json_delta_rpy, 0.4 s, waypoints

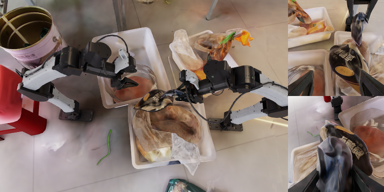R 14 -103 369, -8 79 -61, 98 -4 -18, 41. L 56 84 418, 11 -83 -55, -98 -17 6, 63. Camera -282 28 1020, 39 2 -92, 6 -100 1

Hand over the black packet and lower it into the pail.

{"right": {"position": {"x": -0.2, "y": 0.0, "z": 0.0}, "rotation": {"roll": 0.0, "pitch": 0.0, "yaw": 0.1}, "grip": 0.00}, "left": {"position": {"x": -31.6, "y": -48.4, "z": 2.7}, "rotation": {"roll": -1.5, "pitch": -3.8, "yaw": -10.9}}}
